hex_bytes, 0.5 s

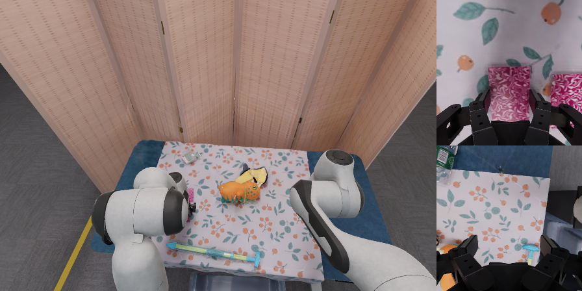R 316 833 390, 0 100 -2, -5 -2 -100, 85. L -200 1118 523, 0 100 0, -100 0 -4, 53. Camera 1134, -2 75 66, 100 2 0

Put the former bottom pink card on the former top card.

8008008008008008000037F185C7207F68007F675C
